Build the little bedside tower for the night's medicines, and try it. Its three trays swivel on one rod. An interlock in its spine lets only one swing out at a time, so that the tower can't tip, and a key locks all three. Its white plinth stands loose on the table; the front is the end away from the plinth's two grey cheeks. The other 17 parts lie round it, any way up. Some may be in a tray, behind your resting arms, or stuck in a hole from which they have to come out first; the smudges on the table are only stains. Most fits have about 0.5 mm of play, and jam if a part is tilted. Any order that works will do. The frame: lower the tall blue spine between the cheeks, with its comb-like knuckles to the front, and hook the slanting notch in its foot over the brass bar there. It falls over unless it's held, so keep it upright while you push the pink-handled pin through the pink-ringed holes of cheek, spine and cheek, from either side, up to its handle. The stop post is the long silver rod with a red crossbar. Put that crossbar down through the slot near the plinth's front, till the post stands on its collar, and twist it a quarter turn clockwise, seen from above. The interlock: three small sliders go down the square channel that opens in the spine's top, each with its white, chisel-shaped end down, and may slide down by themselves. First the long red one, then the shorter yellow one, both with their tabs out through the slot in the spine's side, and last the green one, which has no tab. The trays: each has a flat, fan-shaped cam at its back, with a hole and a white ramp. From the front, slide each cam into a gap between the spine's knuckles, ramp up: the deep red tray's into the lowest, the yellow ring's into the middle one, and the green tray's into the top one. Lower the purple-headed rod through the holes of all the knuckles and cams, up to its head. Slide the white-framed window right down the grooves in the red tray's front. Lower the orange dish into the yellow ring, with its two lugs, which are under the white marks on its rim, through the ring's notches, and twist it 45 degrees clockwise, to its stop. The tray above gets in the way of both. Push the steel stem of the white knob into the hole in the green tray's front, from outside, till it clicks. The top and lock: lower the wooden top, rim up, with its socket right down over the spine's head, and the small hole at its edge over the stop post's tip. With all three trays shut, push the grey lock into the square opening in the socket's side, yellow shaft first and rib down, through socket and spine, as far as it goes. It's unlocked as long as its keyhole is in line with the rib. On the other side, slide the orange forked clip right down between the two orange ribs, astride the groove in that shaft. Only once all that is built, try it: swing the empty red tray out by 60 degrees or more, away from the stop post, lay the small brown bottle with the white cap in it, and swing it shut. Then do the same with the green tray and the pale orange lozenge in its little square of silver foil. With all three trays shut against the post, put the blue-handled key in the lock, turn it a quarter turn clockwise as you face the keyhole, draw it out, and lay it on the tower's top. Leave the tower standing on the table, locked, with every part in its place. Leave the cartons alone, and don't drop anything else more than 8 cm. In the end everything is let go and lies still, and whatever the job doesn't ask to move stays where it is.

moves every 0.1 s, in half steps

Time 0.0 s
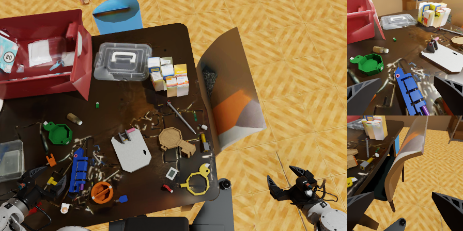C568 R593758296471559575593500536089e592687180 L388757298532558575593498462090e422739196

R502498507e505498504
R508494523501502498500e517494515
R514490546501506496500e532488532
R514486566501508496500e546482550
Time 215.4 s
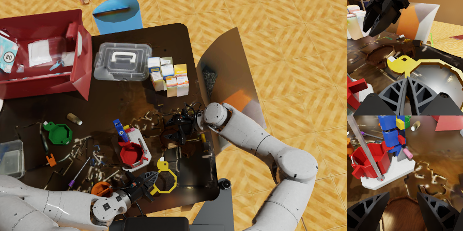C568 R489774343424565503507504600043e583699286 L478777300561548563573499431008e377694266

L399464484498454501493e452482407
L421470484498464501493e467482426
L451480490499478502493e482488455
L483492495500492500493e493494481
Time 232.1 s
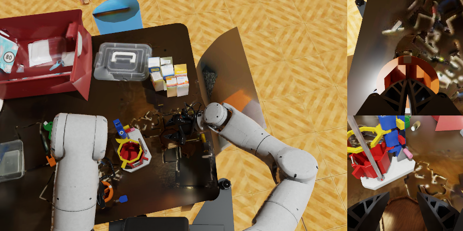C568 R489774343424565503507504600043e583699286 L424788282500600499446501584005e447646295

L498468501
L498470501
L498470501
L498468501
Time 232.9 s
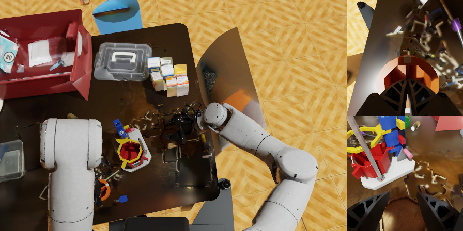C568 R489774343424565503507504600043e583699286 L423778283499600499446500584005e447635288

hold
hold
L506494510e496490493
L520476539501506498495e491468474
L533448580502514499495e487442451
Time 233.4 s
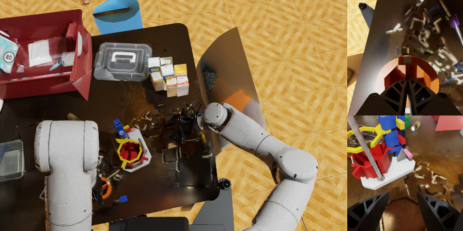C568 R489774343424565503507504600043e583699286 L426775286499600497449502586005e446632285

L540420607506516500495e484428431
L542400614508514500495e483428420
L536400600510510501495e486442425
L525428567510506501495e489462449
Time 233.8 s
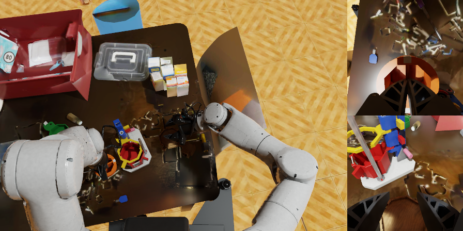C568 R489774343424565503507504600043e583699286 L433758305498600500456499590005e444620272

L512466530e494484476
L504490509
hold
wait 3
L521506521e497508512
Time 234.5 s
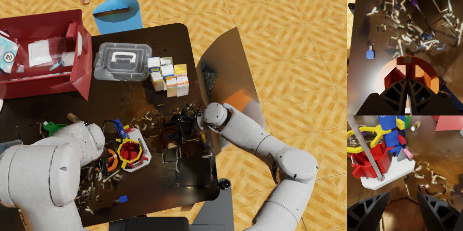C568 R489774343424565503507504600043e583699286 L434755308498600502457497590005e443619271

L572518560501502502495e490524537
L624524583502502499495e485538554
L620518561502502494495e485534546
L562510524e492518523
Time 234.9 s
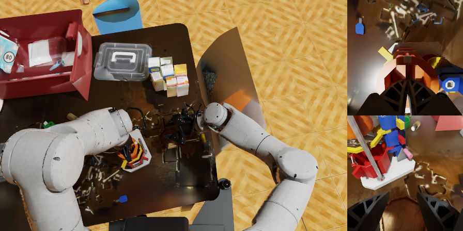C568 R489774343424565503507504600043e583699286 L452758320497600503457496590005e441623278

L516504502
hold
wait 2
L498506499500500500504
L494510498
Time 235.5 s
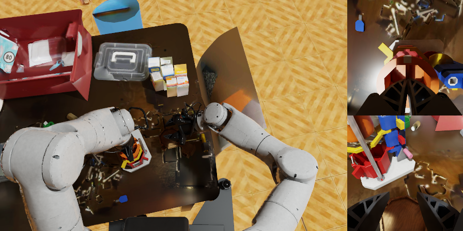C568 R489774343424565503507504600043e583699286 L453759320498600503457496590005e441624279

L494514498
L496516499
L499512498
L498508499
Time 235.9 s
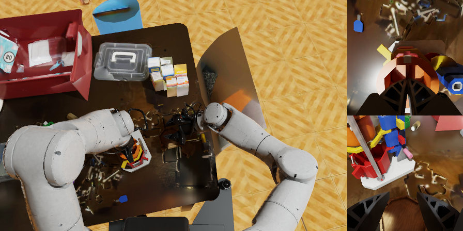C568 R489774343424565503507504600043e583699286 L453761320498600503457496590005e440626280

L498508501
L498510501
L500510500
L500512500
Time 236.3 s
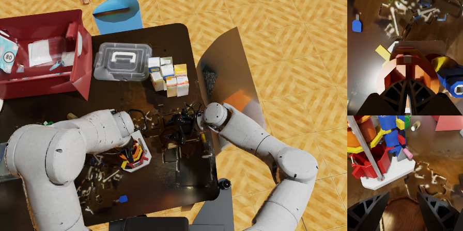C568 R489774343424565503507504600043e583699286 L453763320498600503457496590005e440627281

L500512500
L500510500
L500510500
L500510500
